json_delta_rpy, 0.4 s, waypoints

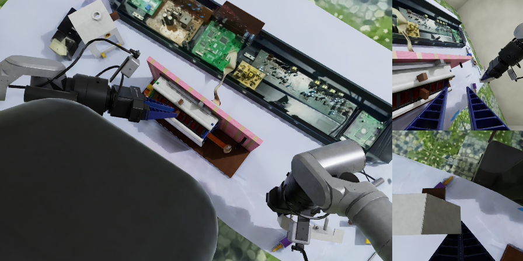R 211 -287 114, -42 -18 -89, -41 91 2, 3. L 272 80 209, 46 -82 -33, -37 -52 77, 32. Camera 145 -71 989, 15 10 -98, 54 -84 0

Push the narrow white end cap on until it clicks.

{"right": {"position": {"x": 57.1, "y": 96.1, "z": 50.0}, "rotation": {"roll": 11.4, "pitch": -1.5, "yaw": -23.4}, "grip": 0.00}, "left": {"position": {"x": -14.1, "y": -98.2, "z": 5.0}, "rotation": {"roll": -14.7, "pitch": -5.3, "yaw": -7.8}}}
